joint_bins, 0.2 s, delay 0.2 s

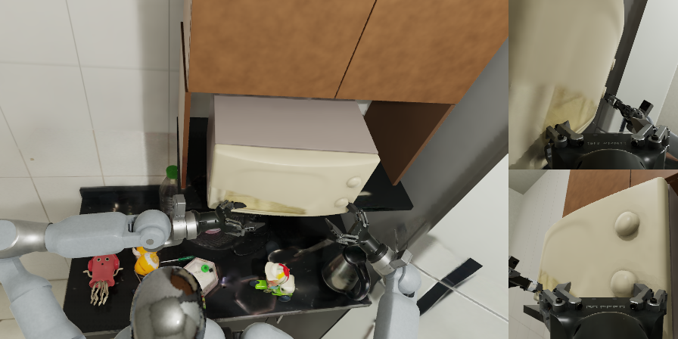R joints 34 -30 -60 94 102 2 -72, 323 -483 581, 65 68 34, 69 -71 10, 92. L joints 142 56 -126 -120 -127 4 -9, 321 -250 575, 14 -99 0, -94 -13 30, 92. Camera -241 2 1425, 63 -23 -74, -15 -97 17

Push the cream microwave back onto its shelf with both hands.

128 131 128 125 128 127 127 236 127 129 128 130 127 129 127 239
